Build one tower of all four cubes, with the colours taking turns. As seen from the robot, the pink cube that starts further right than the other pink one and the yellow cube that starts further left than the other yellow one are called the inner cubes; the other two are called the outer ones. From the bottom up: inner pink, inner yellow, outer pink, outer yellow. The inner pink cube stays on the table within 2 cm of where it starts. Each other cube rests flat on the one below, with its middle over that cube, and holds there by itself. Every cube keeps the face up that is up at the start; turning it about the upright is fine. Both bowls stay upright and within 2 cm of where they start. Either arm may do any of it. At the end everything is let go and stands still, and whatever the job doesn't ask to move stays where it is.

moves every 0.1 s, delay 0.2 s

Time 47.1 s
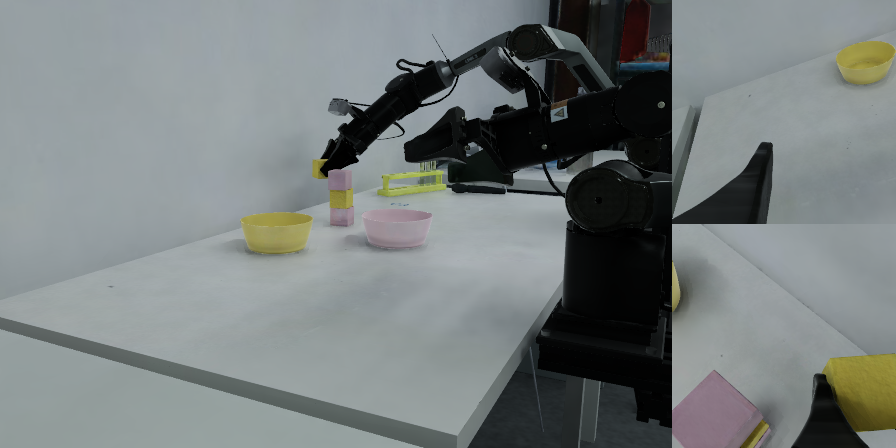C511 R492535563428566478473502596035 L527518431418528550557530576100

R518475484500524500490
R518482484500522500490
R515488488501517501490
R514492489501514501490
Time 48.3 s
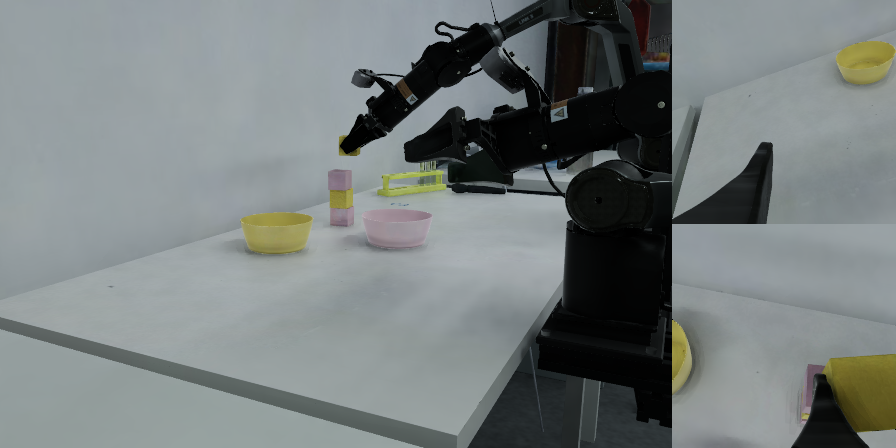C511 R505524547428566520527500596035 L527518431418528550557530576100

R511503495501505499490
R511502496501504499490
R511502497501504499490
R511502498501505499490
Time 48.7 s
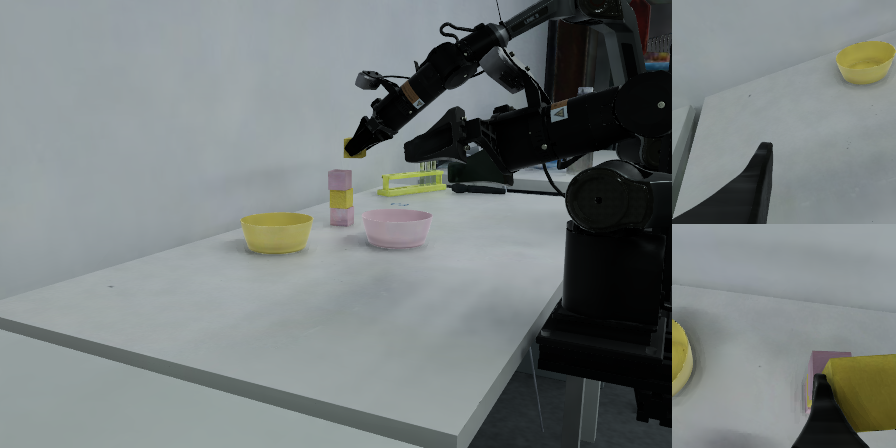C511 R507525544429566524533501594035 L527518431418528550557530576100

R510502498502504499490
R508501500502503499490
R507500502
R506499503
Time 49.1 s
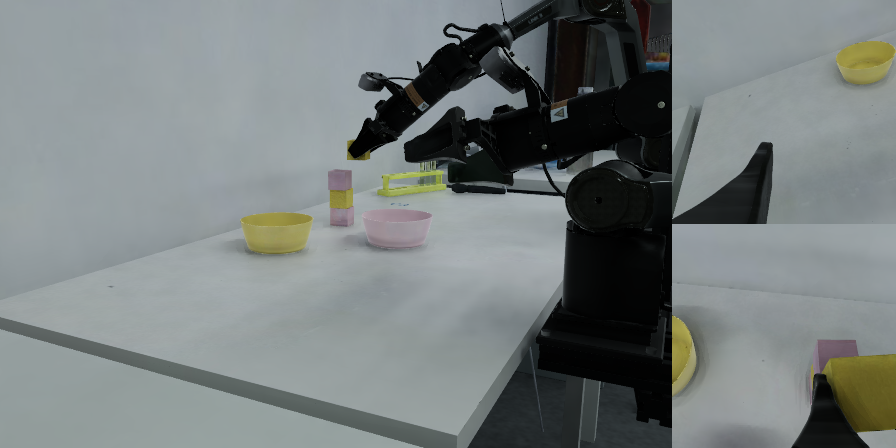C511 R509525542430566526536501593035 L527518431418528550557530576100

R505499504
R505500504
R505500504
R504500503
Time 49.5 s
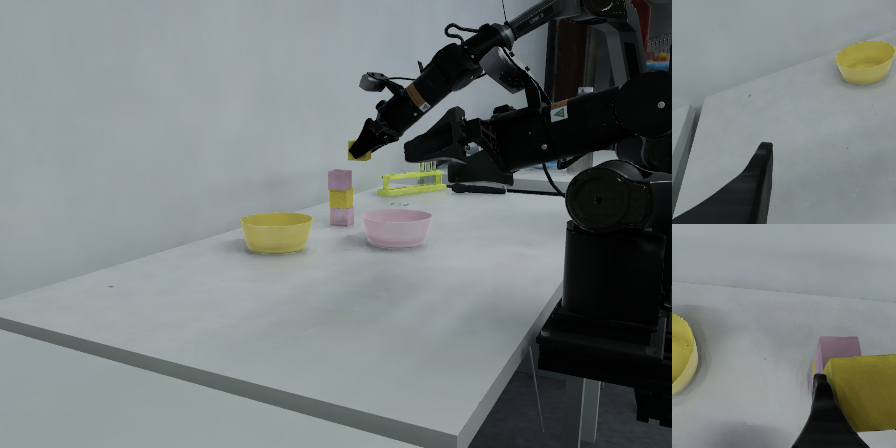C511 R509525541430566527537501593035 L527518431418528550557530576100

R502499502
hold
hold
hold
